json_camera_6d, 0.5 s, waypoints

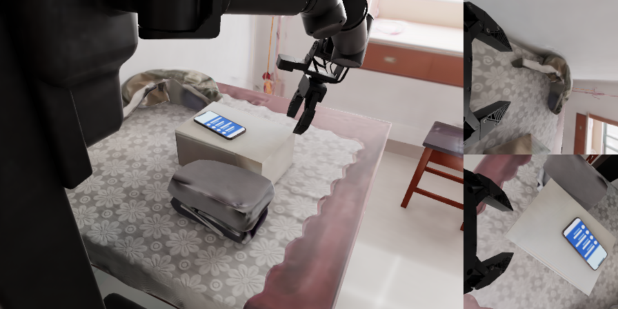R 185 -84 1120, -32 78 54, -6 -58 81, 92. L -417 -150 1207, 26 6 96, 94 21 -26, 103. Camera 749, 1 -81 -59
{"right": {"position": [0.185, -0.084, 1.120], "rotation": [-0.946, -0.228, -0.231, -0.057, -0.584, 0.810], "gripper": 0.092}, "left": {"position": [-0.417, -0.150, 1.207], "rotation": [0.213, -0.977, 0.003, 0.943, 0.205, -0.263], "gripper": 0.103}}

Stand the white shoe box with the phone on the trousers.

{"right": {"position": [0.185, -0.084, 1.121], "rotation": [-0.946, -0.228, -0.231, -0.056, -0.586, 0.808], "gripper": 0.092}, "left": {"position": [-0.267, -0.143, 1.188], "rotation": [0.430, -0.875, -0.221, 0.611, 0.463, -0.642], "gripper": 0.103}}
